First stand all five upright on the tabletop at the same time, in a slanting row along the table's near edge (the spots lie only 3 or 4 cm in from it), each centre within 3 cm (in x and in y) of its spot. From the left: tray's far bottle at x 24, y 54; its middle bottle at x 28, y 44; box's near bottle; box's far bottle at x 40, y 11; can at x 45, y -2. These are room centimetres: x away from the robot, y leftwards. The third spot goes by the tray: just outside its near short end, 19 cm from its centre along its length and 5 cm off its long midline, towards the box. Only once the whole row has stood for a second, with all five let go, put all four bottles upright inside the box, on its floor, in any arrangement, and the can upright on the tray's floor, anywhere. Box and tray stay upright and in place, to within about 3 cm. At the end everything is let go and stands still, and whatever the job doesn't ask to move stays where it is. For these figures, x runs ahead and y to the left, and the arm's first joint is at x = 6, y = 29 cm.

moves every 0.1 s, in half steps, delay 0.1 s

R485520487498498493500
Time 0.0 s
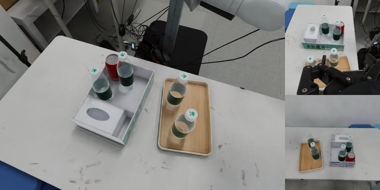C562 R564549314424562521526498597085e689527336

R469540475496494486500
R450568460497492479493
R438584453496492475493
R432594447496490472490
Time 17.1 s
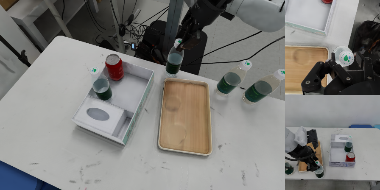C562 R531605355463593503506500600049e638489371

hold
hold
hold
R500472500
R500446500
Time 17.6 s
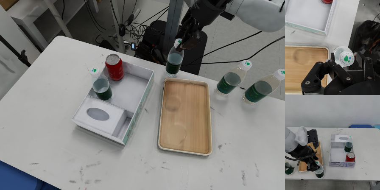C562 R531604355464593503506500600050e638489371

R481422491500500503505
R465412485500498503505
R432428469499498501506
R404450457
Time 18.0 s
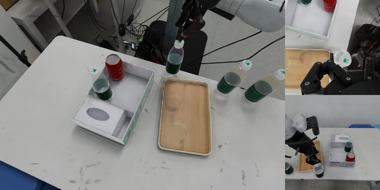C562 R526589353463593502506500600055e636489371

R391474451
R389486450
R389496450
R388500451
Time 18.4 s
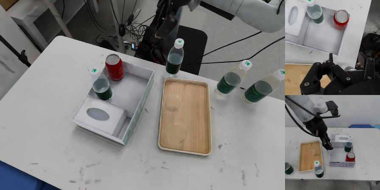C562 R504583343462593502506500600058e616487365

R387504450
R387508450
R389518450
R389526450
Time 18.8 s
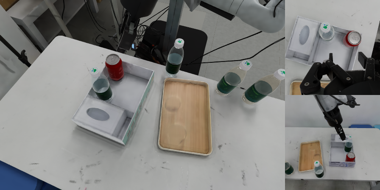C562 R482583333462593502506500600058e593491356

R401540455
R411550461
R449552476
R480550490
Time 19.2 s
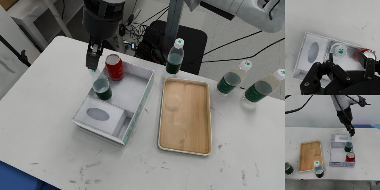C562 R463591325462593502506500600058e574499348

R497528497
R501510499
R500500497
hold
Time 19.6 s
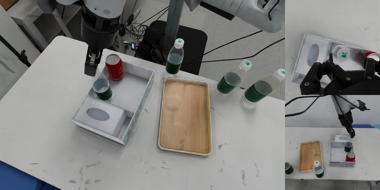C562 R461595325463593502506500600058e572501347

R499524499
R496550499
R499550501501500499493
R500538500501500499493
R500518500500500500465
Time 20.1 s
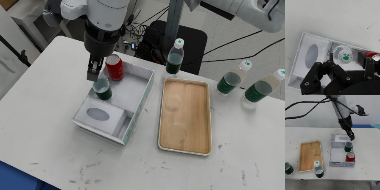C562 R461603324463593502506500600054e571501346

R501508499500500500469
R501500499500500500480
R500500500500500500489
R500500500500500500489
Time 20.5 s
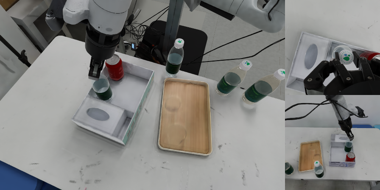C562 R461605325463593502506500600032e571501346

R501500499500500500489
R507472498
R513444498
R540416509
R566406522
R589414539
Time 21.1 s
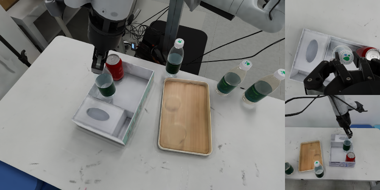C562 R467595326464593503506500600032e576498348

R594424548
R590432567
R581434580
R567442597
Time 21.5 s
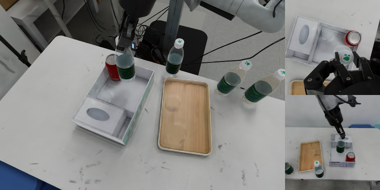C562 R486581337464593503506499600032e595490358

R557448604
R546484602
R539518591
R528570562
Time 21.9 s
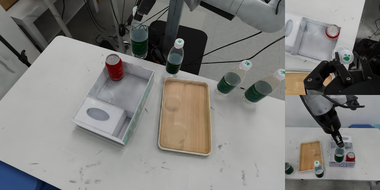C562 R497576357463593503506499600032e608487372

R515602535
R508612512
R505604507
R501574501
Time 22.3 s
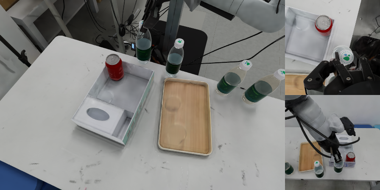C562 R500595363463593502506500600032e611486377

R503550503
R497526503
R497518503
R499508501500500500520
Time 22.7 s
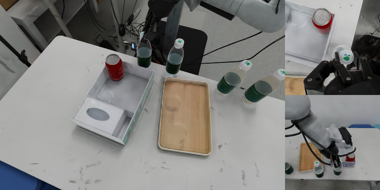C562 R500604363463593502506500600032e608487376

R499502501500500500520
R499500501499500501514
hold
hold
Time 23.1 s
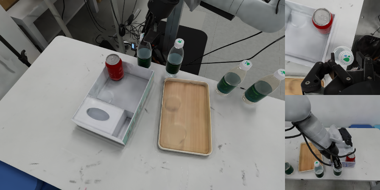C562 R500605363463593502506500600050e608487376

hold
hold
R494474500501500499513
R490446496501500499513
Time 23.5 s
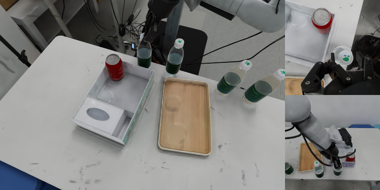C562 R500604363463593502506500600053e607487376

R451446477500500494525
R455472479498500493518
R439486472500500492511
R456490480500500492500
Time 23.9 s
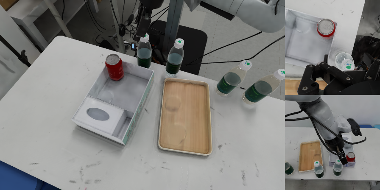C562 R493596361467594502506500600079e599488374

R427514467499500489506
R414532461499500483505
R432532469499498489500
R449554479499500489500
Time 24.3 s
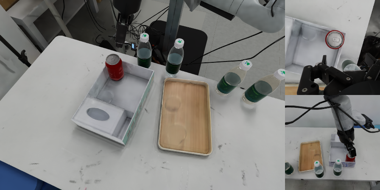C562 R479598354475597502506500600084e579493370

R449574476499500483500
R464582484499500483500
R488568495501500487500
R501532499500500494500
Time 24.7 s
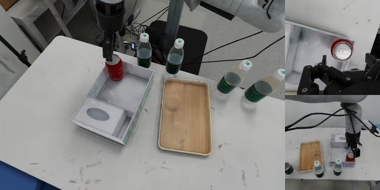C562 R471611351484599501506500600084e562501367

R500510497
hold
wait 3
R500524497
R499548499
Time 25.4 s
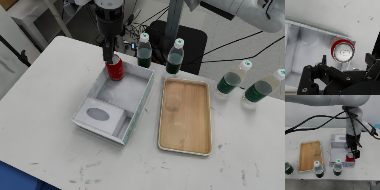C562 R471614351486599501506500600084e560503366

R501558501
R501554501
R501538499
R503528500
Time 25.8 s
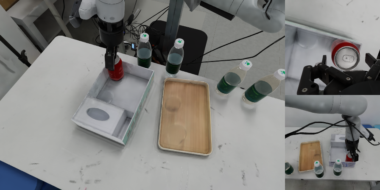C562 R470624351486599501506500600084e558504366

R500514500500500500469
R501508501501500499469e499502483
R500502500500500500479e500502482
R500502500500500500487
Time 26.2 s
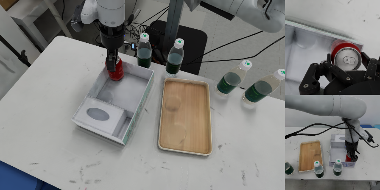C562 R470626351486599501506500600066e557505365

R500502500500500500487
R500502500500500500487
hold
R501474496
R502446491
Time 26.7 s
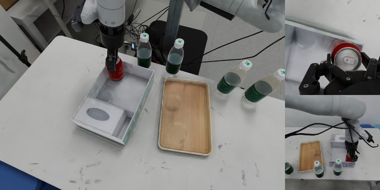C562 R471626351486599501506500600066e558505364

R500404484
R502378480
R498378506
R492390533
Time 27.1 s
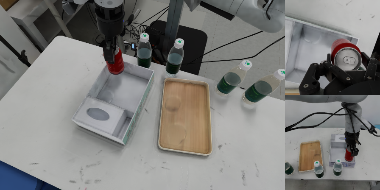C562 R472608349487599501506500600066e561503364

R486424582
R482450607
R485500613
R486534600e494502548
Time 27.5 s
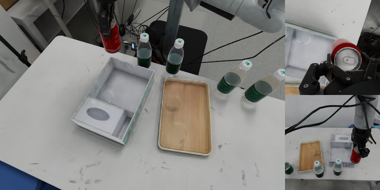C562 R470596365486599501506500600066e561502373

R495578560e493504523
R498602530
R503606505
R504598504
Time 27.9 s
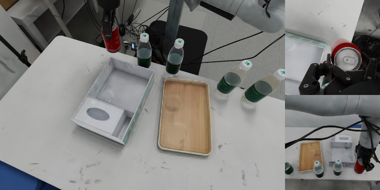C562 R468612376486599500506500600066e560503379

R504568501
R503544500e490506478
R499524499e494504473
R499514504
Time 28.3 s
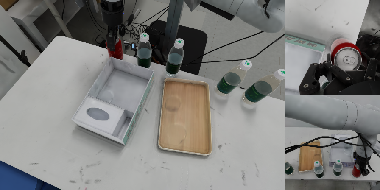C562 R469626376486599500506501600066e557504377

R500504503501500501520
R499498501501500501520
R499498501500500500515
hold
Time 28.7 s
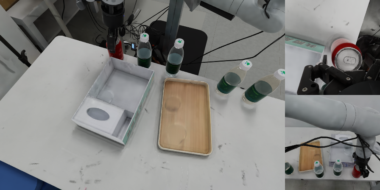C562 R469627376486599501506500600083e557505375

Re499500489
Re501500487
hold
hold
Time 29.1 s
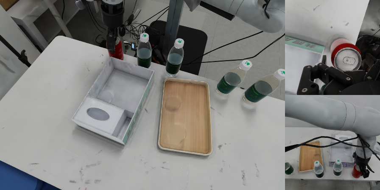C562 R468627376486599501506500600084e556505374

hold
hold
hold
hold
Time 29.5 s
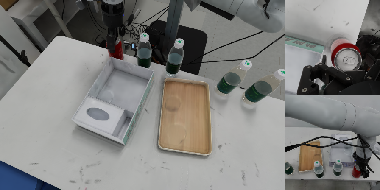C562 R468627376486599500506500600084e557505374

R500468500500500500493
R501436499500500500493
R505396494502500507486
R516374491501500511490
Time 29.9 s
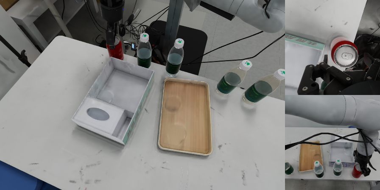C562 R469619376486599501506500600077e560503374

R541370481500500516487
R561380474501500517491
R589404464501500517495
R604424458501500520500
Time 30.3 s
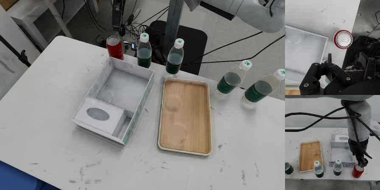C562 R479595372476597502506500600062e580493372

R607470458501498517500
R565498472499498510500
R566520473500500508500
R547534480502500510500
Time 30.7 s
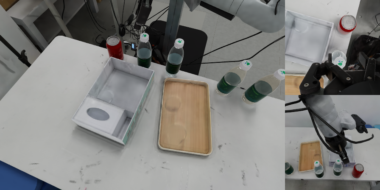C562 R496590365467594502506500600062e605487367

R532544488500500508500
R508530500
R506508500
hold
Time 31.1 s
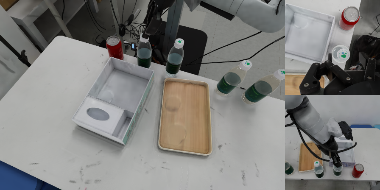C562 R501596363463593502506500600062e613487365

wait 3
R497524497
R496550499
R500552500501500499489
R501540499501500499489
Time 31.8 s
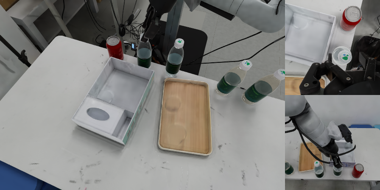C562 R500602363462592502506500600060e612487364

R501520499501498499463
R503510500500500497468
R500504500499500499480
R500502500500500500489
